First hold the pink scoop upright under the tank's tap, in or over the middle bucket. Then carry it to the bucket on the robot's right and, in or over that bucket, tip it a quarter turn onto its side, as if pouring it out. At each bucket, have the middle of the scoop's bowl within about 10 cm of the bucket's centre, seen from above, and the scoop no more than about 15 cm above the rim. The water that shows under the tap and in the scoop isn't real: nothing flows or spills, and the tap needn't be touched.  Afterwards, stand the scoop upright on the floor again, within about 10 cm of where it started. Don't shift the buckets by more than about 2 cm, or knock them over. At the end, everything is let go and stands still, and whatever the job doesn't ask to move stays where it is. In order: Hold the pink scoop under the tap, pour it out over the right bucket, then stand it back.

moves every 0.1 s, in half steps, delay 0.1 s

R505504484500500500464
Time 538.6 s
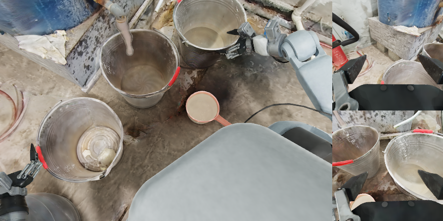C573 R551711386433559545556500583101e636665268 L387676277467529590594498535102e468683145

R513508468500500500464
R523516441502500501473
R530520424502502501491e508478413
R537534402501502503500e502472392
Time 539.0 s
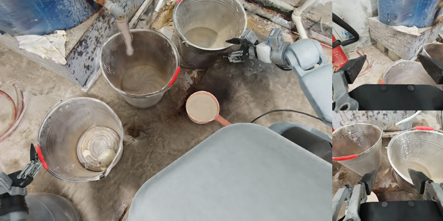C573 R555713378433558546556500583067e636664260 L387676277467529590594498535102e468683145

R540540393
R542550389501504503500
R539550394
R538560396501504503500
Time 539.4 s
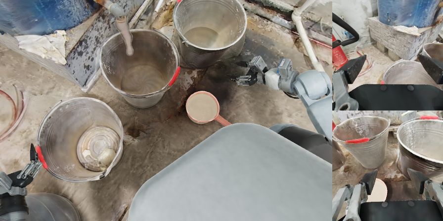C573 R564723355433556549558499581066e633659235 L387676277467529590594498535102e468683145

R536564399501504503500
R535572401500504504500
R534576406500504504500
R532586409500504504500
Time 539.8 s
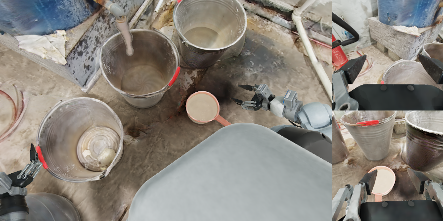C573 R571736336432553551560499580066e626655219 L387676277467529590594498535102e468683145

R531590411501504503500
R527598417501504503500e491498487
R521602426e500506504
R516602439496502502500
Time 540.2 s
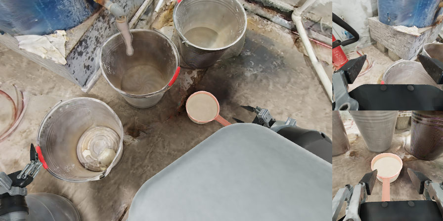C573 R575751321432550554561498579066e622656214 L387676277467529590594498535102e468683145

R509594456
R499574476e497530519
R497558486e504522524
R497530493
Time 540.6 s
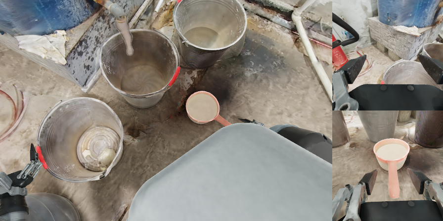C573 R576769313432550554562500578066e621661216 L387676277467529590594498535102e468683145

R498512496
hold
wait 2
R494510510
R486520517
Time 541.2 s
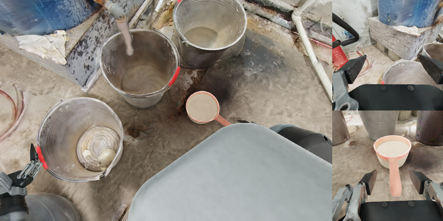C573 R576771313432550554562500578066e620664219 L387676277467529590594498535102e468683145

R479534525502502501500
R478544526
R477548525e495536534
R476550523e496534536
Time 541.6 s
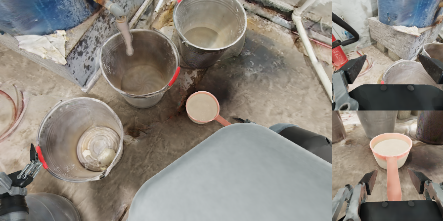C573 R572778318432549555563499578066e618670222 L387676277467529590594498535102e468683145

R480546516
R484538511
R490526508
R491518506
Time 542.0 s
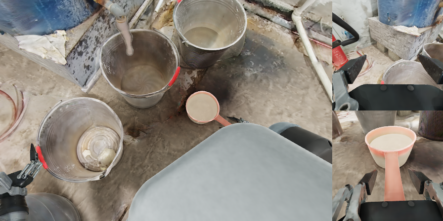C573 R568787321432550555563500578066e617676228 L387676277467529590594498535102e468683145

R496510502
Re505496503
Re506494502
hold
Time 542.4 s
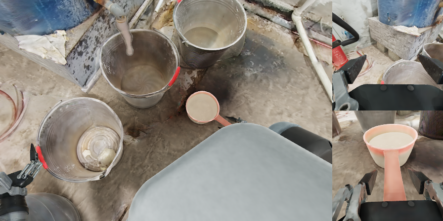C573 R567788322432549555563500578066e616677229 L387676277467529590594498535102e468683145

hold
hold
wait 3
R500500500498502499460
R500500500500502500460
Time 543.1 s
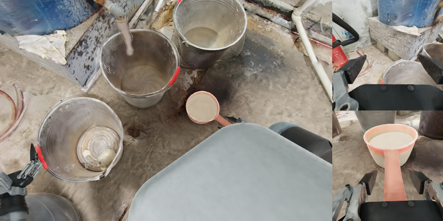C573 R568788322433550555563500578055e617677229 L387676277467529590594498535102e468683145

R498498499500500500460
R498500499500500500464
R499500502500500500471
R500500500500500500471
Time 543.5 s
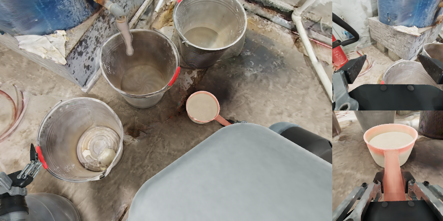C573 R568788322433550555563500578030e617677229 L387676277467529590594498535102e468683145

R500500500500500500471
R500488500
R503478499
R506452499
R508434498
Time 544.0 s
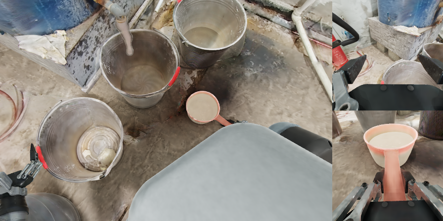C573 R568785321433550554563500578030e618674227 L387676277467529590594498535102e468683145

R510408499503498499490
R509392501503494499490
R505376503502490501490e550408485
R501368503502488501490e550402492
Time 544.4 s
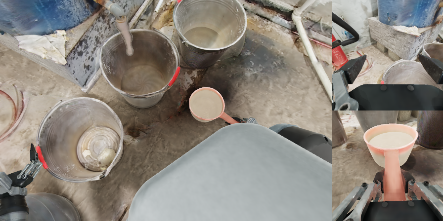C573 R570764320432550553561501579030e625659222 L387676277467529590594498535102e468683145

R496366502503484499490
R491366503503480499490
R485364512503478499490
R480366516502476501490
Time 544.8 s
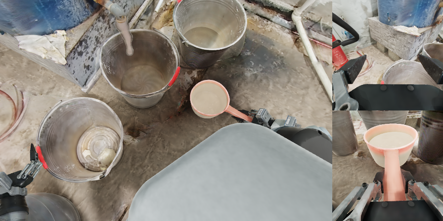C573 R570738321426550544551500586030e634641223 L387676277467529590594498535102e468683145

R470370521502472501490
R465378525501470498490
R450384537503470499490
R440392542503468499490
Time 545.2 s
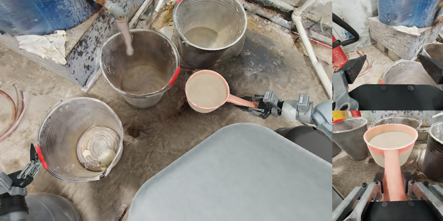C573 R563713327418550529534501594030e641629233 L387676277467529590594498535102e468683145

R426408552503470499490
R419420560503472499490
R411438564502474501490
R405452570503478502490e512528633
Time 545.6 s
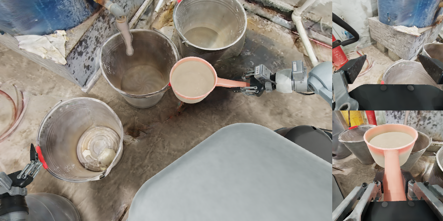C573 R547698338414550512514501599030e646629254 L387676277467529590594498535102e468683145

R406470573503484499490e501524636
R406480573502488501490
R407492571502490501490
R410504570500494500490
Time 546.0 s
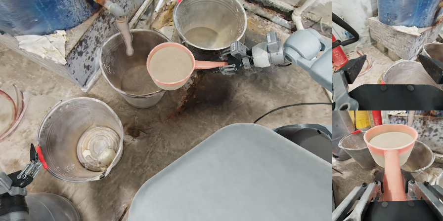C573 R527693353413550504504500600030e645630283 L387676277467529590594498535102e468683145

R411512569
R414516568
R416522565
R417526566
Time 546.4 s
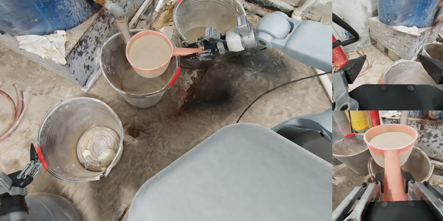C573 R508696366413549503504500600030e635622310 L387676277467529590594498535102e468683145

R430528557
R442528550
R457524537
R468516527
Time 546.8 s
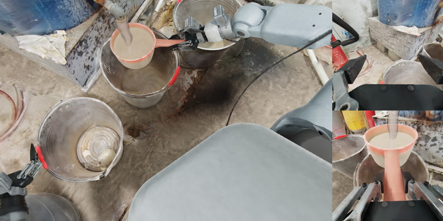C573 R496700375413550503503500600030e622614327 L387676277467529590594498535102e468683145

R486508515
R493498507
R498496503
R496496502
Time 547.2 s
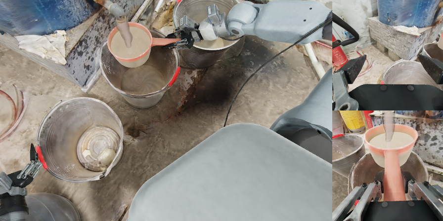C573 R494702378414550503503500600030e617613331 L387676277467529590594498535102e468683145

R496496502
R496496502
R497496501
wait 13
R518500509500502500490
R535500515500506500490
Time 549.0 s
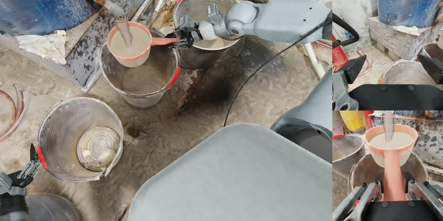C573 R494701378413550503504500600030e619614329 L387676277467529590594498535102e468683145

R565502528501512498490
R585504533501516498490
R606504542500522500490
R617504547498524499490
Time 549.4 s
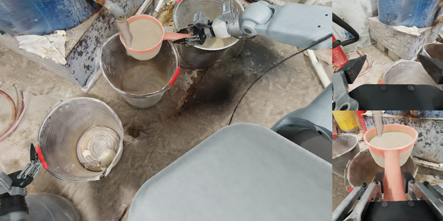C573 R510701385414550513515499599030e628617320 L387676277467529590594498535102e468683145

R625504554498526499490
R623498557500526500490
R623498557500526500490
R623500557500528500490
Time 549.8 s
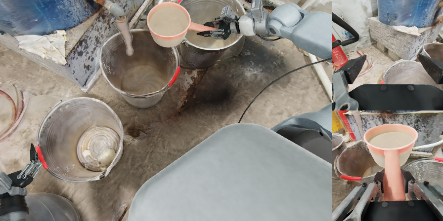C573 R533701394418550526531500595030e637623307 L387676277467529590594498535102e468683145

R624500558500528500490
R624500558501528498490
R620498558511526490490
R613496553519526481490
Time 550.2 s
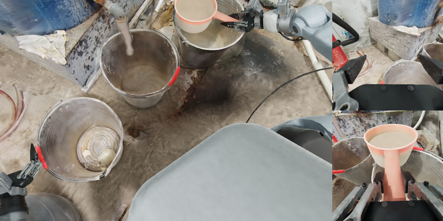C573 R557701405425550543548498587030e642627296 L387676277467529590594498535102e468683145

R576494537526518474490e515524448
R540492519533510467490e511520453
R504488505536502466490
R487492494532496466490
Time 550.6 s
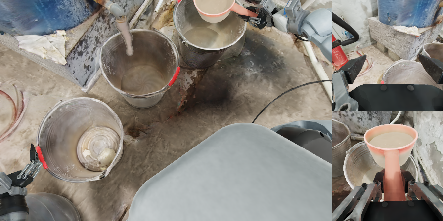C573 R573699414444552565554463576030e645631286 L387676277467529590594498535102e468683145

R483500486530494465490
R484502488533492464490
R483506486533492464490
R483512486531492463490
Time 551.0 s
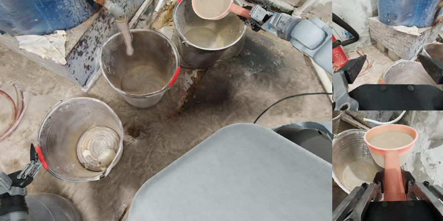C573 R570698413455548575536433564030e645630284 L387676277467529590594498535102e468683145

R485516486529490462490
R484518488531488463490
R488520490531488463490
R490524489529488462490
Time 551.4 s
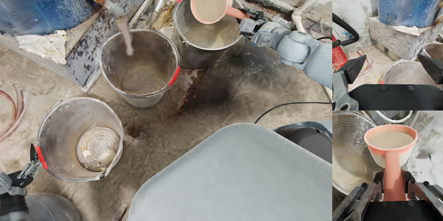C573 R568700412462540583510412547030e645627287 L387676277467529590594498535102e468683145

R491524492531486463490
R493528493532486461490
R499530494527488465490
R500526496522488469490
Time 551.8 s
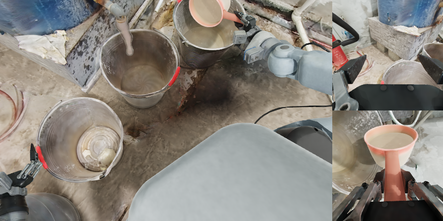C573 R566702411462529588483405524030e643624294 L387676277467529590594498535102e468683145

R504520498515492476490
R504516498510494485490
R504510498505496492490
R506508499
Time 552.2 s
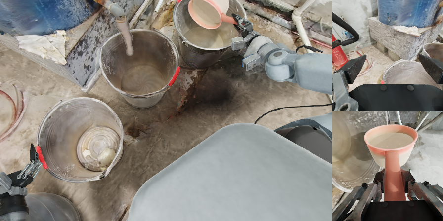C573 R566705411461526588471405515030e641622298 L387676277467529590594498535102e468683145

R504506500
R503504499
R503504499
hold
hold
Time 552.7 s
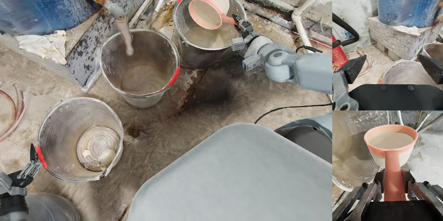C573 R566705411461526588470406515030e641622298 L387676277467529590594498535102e468683145

hold
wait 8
R500492488494502506490
R501482477488504511490
R497464460480506523490
